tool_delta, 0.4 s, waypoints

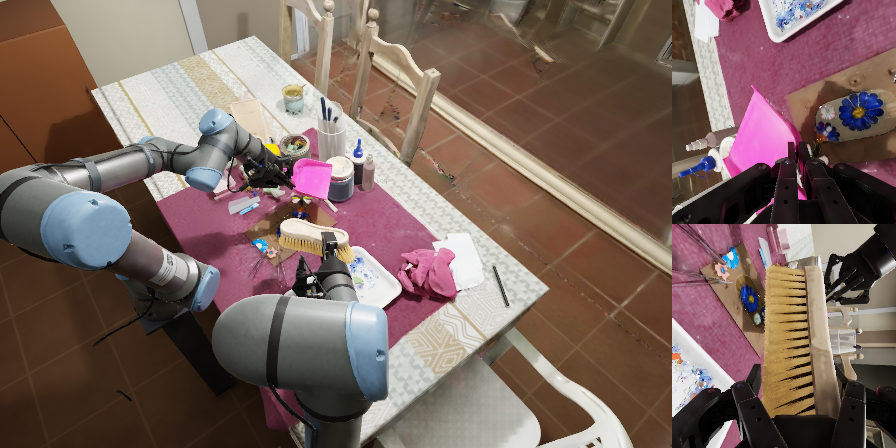R -33 892 626, -19 37 91, 4 -92 38, 68. L -137 897 850, 53 84 12, -79 54 -30, 6. Camera 1082, 0 79 62, 100 0 0

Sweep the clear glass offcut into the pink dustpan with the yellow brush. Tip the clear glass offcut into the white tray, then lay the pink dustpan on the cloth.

R506503521502505492460 L485523491498504506494
